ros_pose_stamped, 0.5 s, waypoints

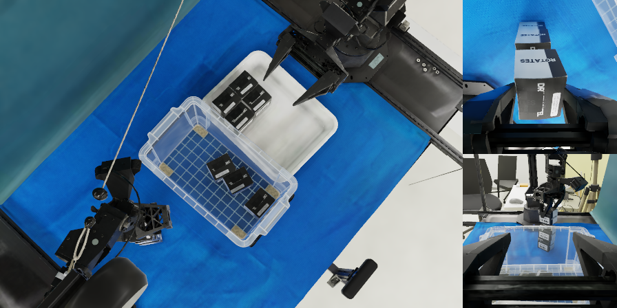R 5 -174 305, 2 100 2, 100 -2 3, 70. L 51 216 168, -5 -3 -100, -62 -78 6, 48. Camera -134 134 1230, 13 -15 -98, -75 -66 0
right_pose: {position: {x: 0.0051, y: -0.1744, z: 0.3053}, orientation: {x: -0.496, y: -0.497, z: -0.516, w: 0.491}}
right_gripper: {position: 0.0698}
left_pose: {position: {x: 0.0511, y: 0.2157, z: 0.1679}, orientation: {x: 0.944, y: -0.328, z: -0.019, w: 0.023}}
left_gripper: {position: 0.0477}

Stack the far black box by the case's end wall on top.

right_pose: {position: {x: 0.0050, y: -0.1743, z: 0.3054}, orientation: {x: -0.496, y: -0.496, z: -0.516, w: 0.492}}
left_pose: {position: {x: 0.0532, y: 0.2147, z: 0.1617}, orientation: {x: 0.945, y: -0.325, z: -0.021, w: 0.035}}
left_gripper: {position: 0.0420}
